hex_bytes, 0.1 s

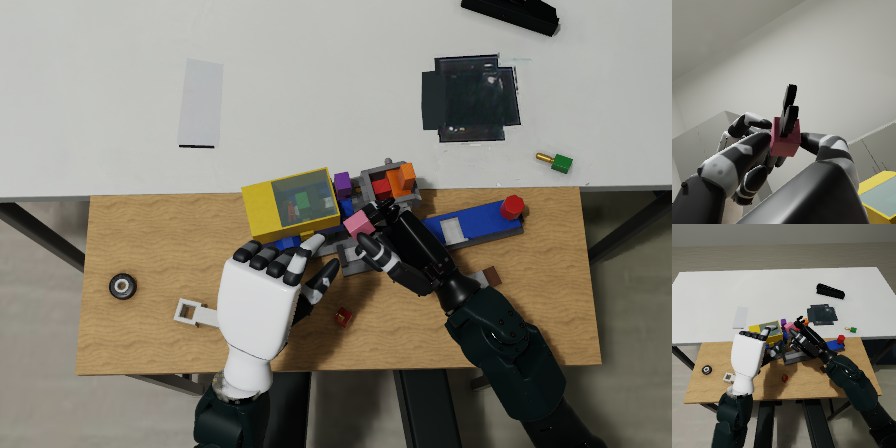R 23 761 229, -80 -60 7, -24 43 87, 19, tips 7 76 187, 23 117 185, 7 87 132, -14 98 127, -34 112 121. L -9 757 201, 72 8 69, -29 -87 40, 37, tips 10 98 185, 0 140 196, 15 94 146, 37 102 140, 57 114 131. Camera 1017, 0 96 29, 100 0 0

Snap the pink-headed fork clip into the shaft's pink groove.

7F98098257EC88D84AFFF800800800800800800800800800800800800800800800800800800800800800959800800800800800800800800800800800800800800800
